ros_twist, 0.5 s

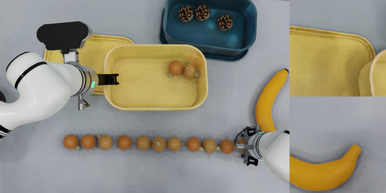R 252 -272 25, 12 -10 -99, -99 3 -13, 45. L 402 72 89, 30 -25 -92, -3 -97 25, 4. Camera 154 15 857, 26 -4 -96, -1 -100 4

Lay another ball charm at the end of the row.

right_twist: {linear: {x: 0.049, y: 0.054, z: 0.157}, angular: {x: 0.04, y: 0.02, z: 0.09}}
right_gripper: {position: 0.044}
left_twist: {linear: {x: 0.000, y: 0.000, z: 0.000}, angular: {x: 0.00, y: 0.00, z: 0.00}}
left_gripper: {position: 0.000}
